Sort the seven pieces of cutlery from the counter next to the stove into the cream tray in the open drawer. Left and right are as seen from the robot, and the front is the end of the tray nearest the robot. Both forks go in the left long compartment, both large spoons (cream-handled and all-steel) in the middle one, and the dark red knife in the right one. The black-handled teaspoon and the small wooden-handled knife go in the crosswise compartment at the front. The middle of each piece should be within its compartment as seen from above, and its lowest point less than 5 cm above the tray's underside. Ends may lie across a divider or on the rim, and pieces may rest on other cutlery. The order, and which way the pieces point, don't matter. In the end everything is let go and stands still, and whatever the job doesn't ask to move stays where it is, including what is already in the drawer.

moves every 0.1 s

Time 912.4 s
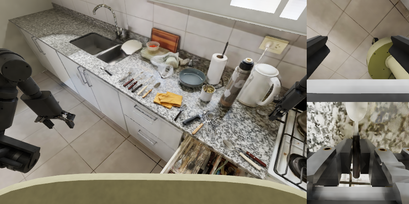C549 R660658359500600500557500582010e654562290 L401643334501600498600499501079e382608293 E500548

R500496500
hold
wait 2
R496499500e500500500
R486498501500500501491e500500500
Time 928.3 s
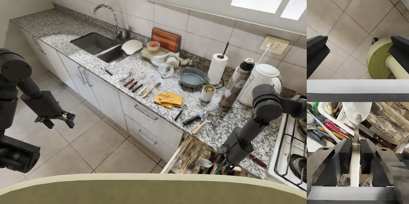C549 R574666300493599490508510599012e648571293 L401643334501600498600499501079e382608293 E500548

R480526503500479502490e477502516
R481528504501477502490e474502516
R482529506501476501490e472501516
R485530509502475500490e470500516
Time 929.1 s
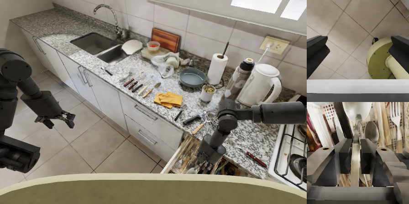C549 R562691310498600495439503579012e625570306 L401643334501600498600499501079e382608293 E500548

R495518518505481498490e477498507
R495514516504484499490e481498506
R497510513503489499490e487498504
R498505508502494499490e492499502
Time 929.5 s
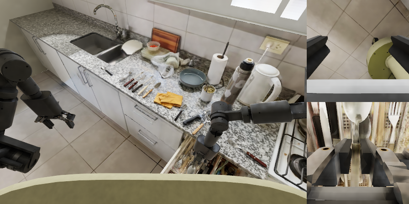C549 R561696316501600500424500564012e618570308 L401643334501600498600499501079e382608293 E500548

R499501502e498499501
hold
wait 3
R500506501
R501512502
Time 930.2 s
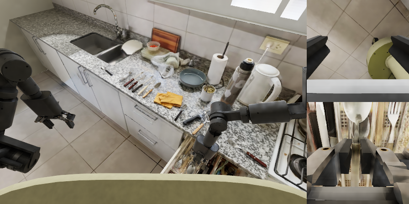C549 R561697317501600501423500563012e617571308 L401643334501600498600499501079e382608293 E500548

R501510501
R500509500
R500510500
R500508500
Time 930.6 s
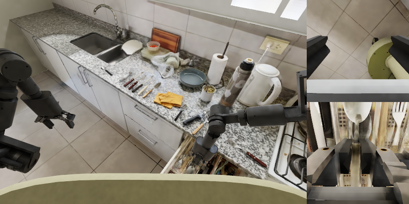C549 R561702317501600501423500564012e616573308 L401643334501600498600499501079e382608293 E500548

R500506500
R500503500500500500514
R500500500500500500509
R500500500500500500508
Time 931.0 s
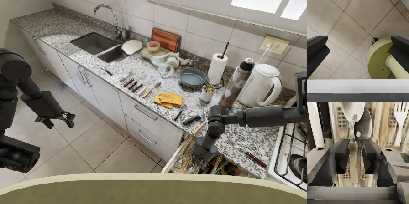C549 R561703317501600501423500564019e616574307 L401643334501600498600499501079e382608293 E500548

hold
hold
hold
R500494500
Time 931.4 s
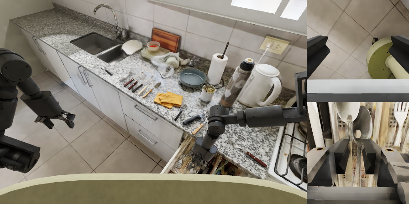C549 R561702317501600501422500563019e616574307 L401643334501600498600499501079e382608293 E500548

R500488500
R501487501
R501487500500500500507
R500486500500500500507
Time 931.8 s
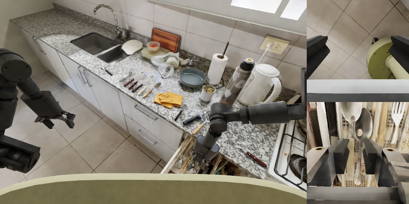C549 R561697317501600501422501562022e617570308 L401643334501600498600499501079e382608293 E500548

R500486501500500500506
R500487501
R500492500
R500498500
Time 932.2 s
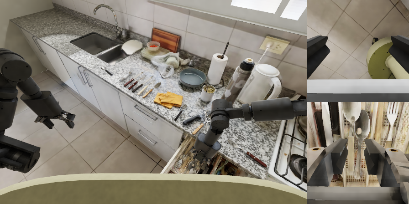C549 R561693317501600501422501562024e618567308 L401643334501600498600499501079e382608293 E500548

hold
hold
R502497497499503501500e506500499
R508489491497511501500e518500495
R515479485496519501500e530500491
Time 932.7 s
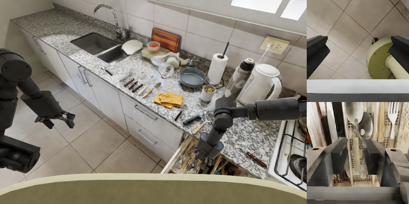C549 R563689314500600497430502572024e624567306 L401643334501600498600499501079e382608293 E500548

R521470483495525501500e541499486
R527462486496528501500e547498480
R531458490497529500500e549497476
R534459494499528499500e545496474
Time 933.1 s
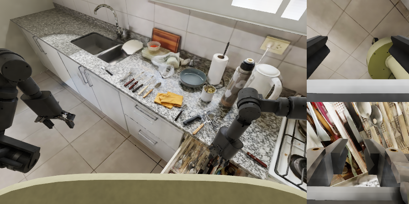C549 R575673308497600493467505594024e642566298 L401643334501600498600499501079e382608293 E500548

R533463497501525499500e540495474
R528471499502519499500e530496478
R518483500502511499500e518497486
R507494500501504500500e507499495
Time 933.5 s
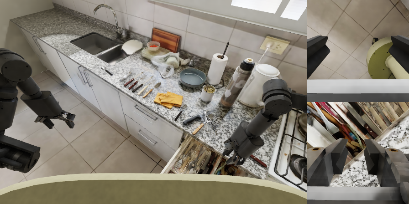C549 R585663307497600496491504600024e653565290 L401643335501600498600499501079e382608293 E500548

hold
hold
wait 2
R504500502500504499500e502500498
R514500506500513499500e508500492
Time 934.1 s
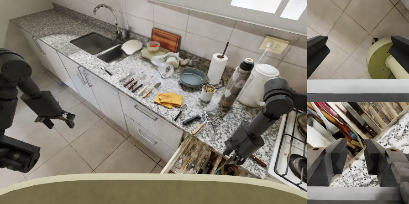C549 R586662307497600496497504600024e655565288 L401643334501600498600499501079e382608293 E500548

R527499510500523499500e517499483
R538498512500532498500e523498477
R544497512501537498500e524498473
R547496511501537498500e524497471
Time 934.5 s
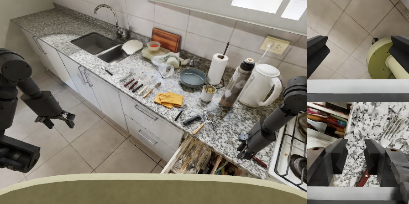C549 R603661312498600499546502589024e664564279 L401643334501600498600499501079e382608293 E500548

R546496508501533497500e520497473
R537497504501526498500e515497479
R523498502500516499500e509498486
R509499501500506499500e503499496
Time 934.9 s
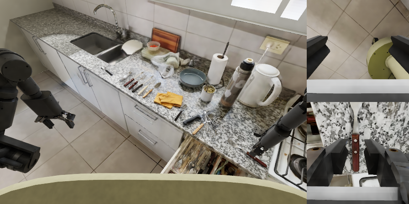C549 R616660314501600500572499569024e670563271 L401643335501600498600499501079e382608293 E500548

hold
hold
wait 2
R500506499500499500506
R501512499500499500506
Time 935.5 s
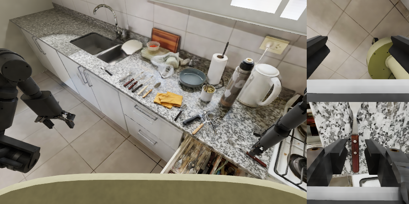C549 R616661314501600501572499569027e669563271 L401643334501600498600499501079e382608293 E500548

R501514499500499500505
R500514499
R500511499500499500500
R500511499
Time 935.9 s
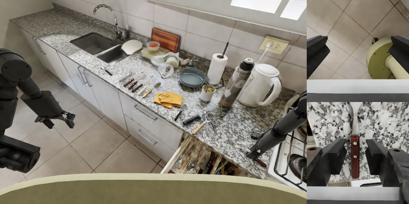C549 R616666314501600501571499570028e669565271 L401643334501600498600499501079e382608293 E500548

R500513500
R500510500
R500507499
R500503499500500500471
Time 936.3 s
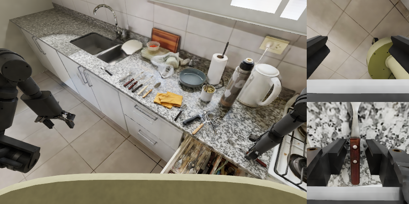C549 R616670314501600501571499570023e669567271 L401643334501600498600499501079e382608293 E500548

R500501500500500500471
R500500500500500500482
R500500501500500500488
R500500500500500500488
R500500500500500500488
R501494500
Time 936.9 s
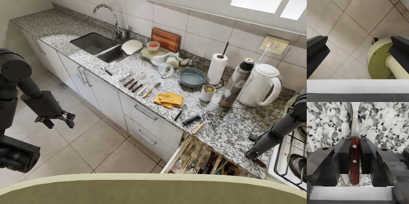C549 R616670314501600501571499570012e669566271 L401643334501600498600499501079e382608293 E500548

R500488500
R500487500
R500487500e501488501
R500486500e501488501
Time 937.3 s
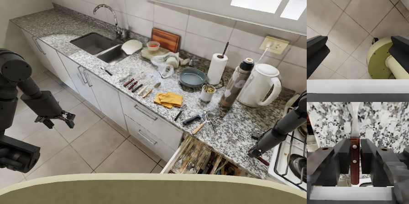C549 R616664314501600501571499571012e669563271 L401643334501600498600499501079e382608293 E500548

R500486501
R500487501
R500487500
R500486500
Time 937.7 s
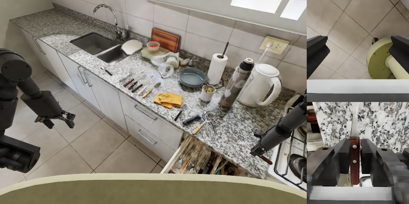C549 R616659313501600500571499571012e670561271 L401643334501600498600499501079e382608293 E500548

R500486500
R500486500
R500486501
R500487501
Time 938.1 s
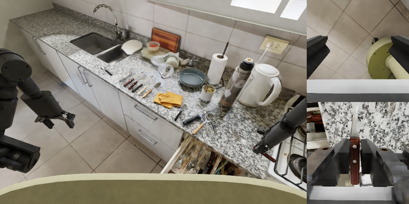C549 R616653313501600500571499571012e670558270 L401643334501600498600499501079e382608293 E500548

R500488500
R500493500e500492500
Re500494500
hold
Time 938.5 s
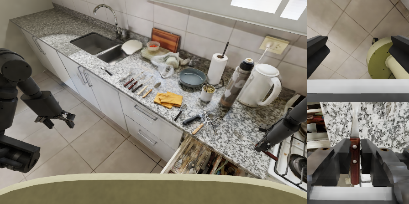C549 R616650314501600501571499570012e670556271 L401643334501600498600499501079e382608293 E500548

hold
hold
R486504498500493502490e496504506
R450512493500477506490e485514522
R410518481500462511490e472527537
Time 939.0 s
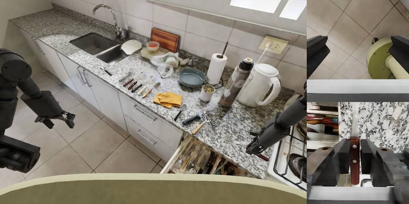C549 R601654311495600500552503586012e666560276 L401643334501600498600499501079e382608293 E500548

R389517467500456515490e463536540
R396510459500460516490e463536533
R431504468501474512490e475525518
R473501486500491505490e491511505
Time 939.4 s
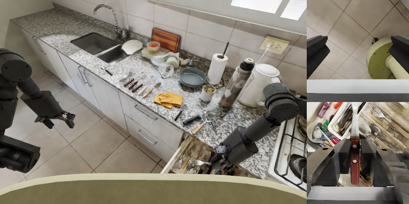C549 R565658298477597494505508600012e654572288 L400643334501600498600499501079e382608293 E500548

R496500498
hold
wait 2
R499502502501499501490e500501499
R496507507503496501490e499505500
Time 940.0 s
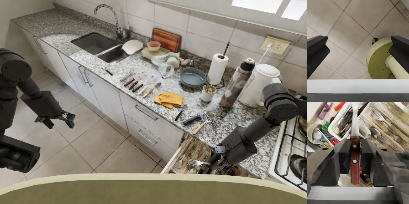C549 R565658299476597494503507600012e653574288 L401643334501600498600499501079e382608293 E500548

R492513514505493502490e496509501
R489519519508490503490e495512500
R487524524510488503490e493515500
R486528526511485502490e491518500
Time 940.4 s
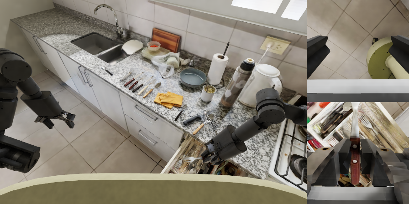C549 R560667310473596503485493599012e651579288 L401643334501600498600499501079e382608293 E500548

R487531527513483501490e490521500
R487533527514482501490e490522498
R488534525514481500490e490522497
R489533522514480498490e489522497
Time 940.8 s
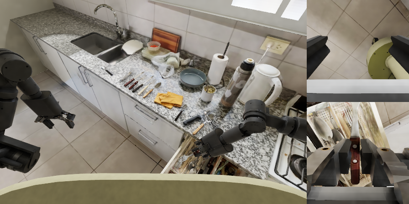C549 R555681321470594515457472586012e647588287 L401643334501600498600499501079e382608293 E500548

R490532519513481497490e489521496
R492530515512482497490e491520495
R493526511511483498490e493517494
R494521508509487498490e494513495
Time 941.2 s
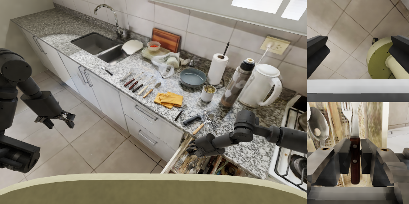C549 R552693328469592524435461565012e643596285 L401643334501600498600499501079e382608293 E500548

R496515505507491498490e495510496
R497509503504494499490e497506498
R499504501e498502499
hold
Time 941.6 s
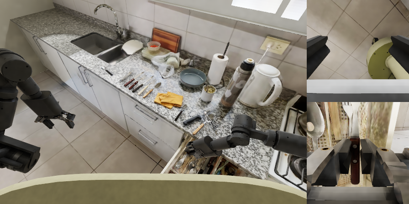C549 R551696329469591526429459558012e642598285 L401643334501600498600499501079e382608293 E500548

hold
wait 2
R501505500
R503511500
R503510500
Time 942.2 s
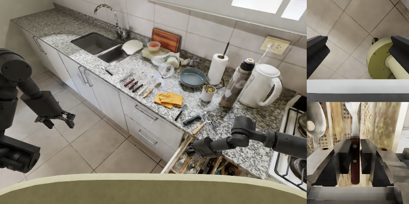C549 R551699329469591526429459558012e642599284 L401643334501600498600499501079e382608293 E500548

R501509500
R501510500
R501508499
R500505499
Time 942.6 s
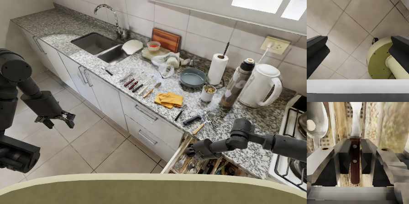C549 R552702329469591526429459558012e642600283 L401643334501600498600499501079e382608293 E500548

R500503500500500500514
R500501500500500499509
R500500500500500500507
hold
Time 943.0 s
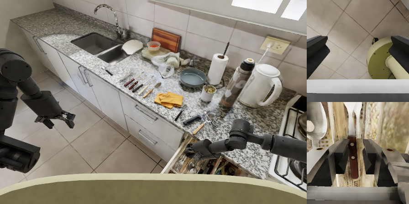C549 R551703329469591527429459558020e641601283 L401643334501600498600499501079e382608293 E500548

hold
hold
R501494499
R501488499
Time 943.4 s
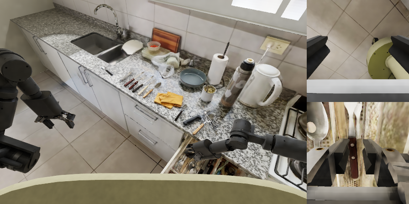C549 R551701328469591526429459557020e642600283 L401643334501600498600499501079e382608293 E500548

R501487499
R502487499498500497507
R502487499495500494507
R501486499495500493506
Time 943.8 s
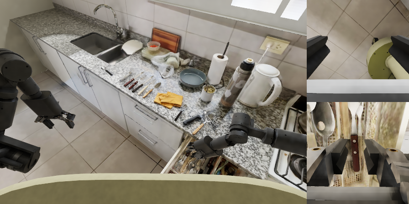C549 R553696327475594522427467559024e640597287 L401643334501600498600499501079e382608293 E500548

R501487498495500494500
R500493500497500497500
R500498501
hold
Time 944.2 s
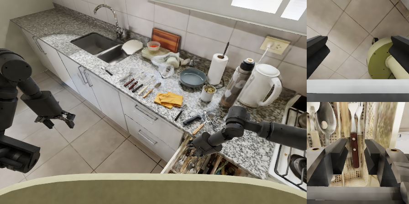C549 R553693327478596518426472561025e637594291 L401643334501600498600499501079e382608293 E500548

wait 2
R499493499499500499500e498495505
R498473497496501497500e492480516
R499451492492501493500e485462528
R505437486490499490500e480449532
